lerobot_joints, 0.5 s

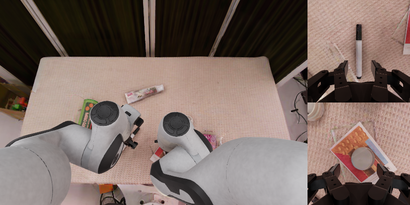R joints 2 11 24 -154 -13 163 68, 351 -49 40, -1 1 -100, -96 -26 1, 72. L joints -32 1 12 -159 -2 161 -28, 369 120 72, 1 -1 -100, -57 -82 0, 45. Camera 212 0 838, 39 1 -92, 4 -100 0
{"right_j1.pos": 2.4, "right_j2.pos": 10.8, "right_j3.pos": 24.0, "right_j4.pos": -154.3, "right_j5.pos": -12.7, "right_j6.pos": 163.2, "right_j7.pos": 68.0, "right_grip.pos": 85, "left_j1.pos": -31.6, "left_j2.pos": 1.3, "left_j3.pos": 11.8, "left_j4.pos": -158.6, "left_j5.pos": -1.9, "left_j6.pos": 160.6, "left_j7.pos": -28.3, "left_grip.pos": 53}

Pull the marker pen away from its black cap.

{"right_j1.pos": 0.8, "right_j2.pos": 4.2, "right_j3.pos": 27.3, "right_j4.pos": -156.9, "right_j5.pos": -5.7, "right_j6.pos": 160.5, "right_j7.pos": 62.6, "right_grip.pos": 85, "left_j1.pos": -31.2, "left_j2.pos": 2.8, "left_j3.pos": 11.7, "left_j4.pos": -157.9, "left_j5.pos": -2.0, "left_j6.pos": 160.6, "left_j7.pos": -27.9, "left_grip.pos": 53}
